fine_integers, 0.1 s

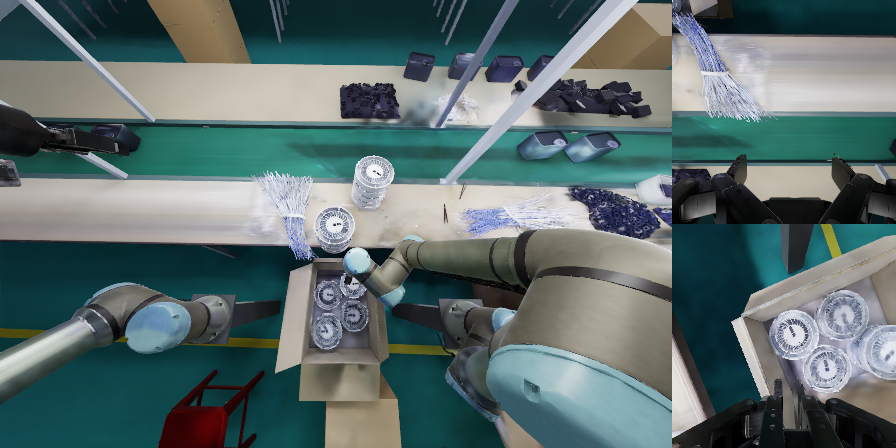R 190 -64 25, 4 -2 -100, -93 37 -4, 14. L 377 520 534, 48 0 -88, 0 100 0, 88. Camera 83 4 869, 36 0 -93, 2 -100 0
19034,-6445,2489,-17534,25853,-638,1439,37677,51983,53387,42,26368,-34,8759

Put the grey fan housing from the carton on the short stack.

16237,-4589,-4397,-17771,25579,-866,1386,37678,51984,53393,42,26367,-34,8760
